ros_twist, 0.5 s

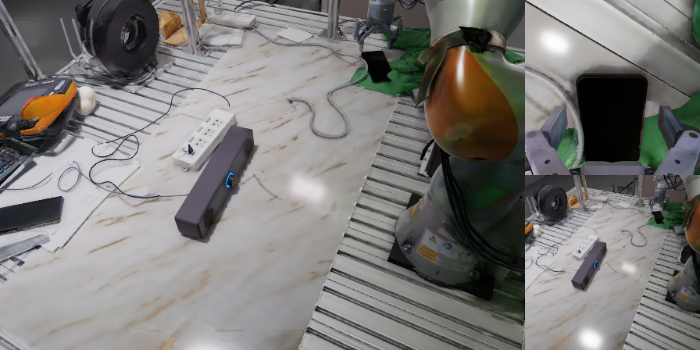R 346 -608 31, -3 4 -100, -85 -52 0, 88. Camera 84 569 750, 35 -57 -74, -88 -47 -5

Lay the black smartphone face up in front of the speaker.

twist: {linear: {x: 0.000, y: 0.001, z: -0.009}, angular: {x: 0.00, y: 0.00, z: 0.00}}
gripper: {position: 0.087}
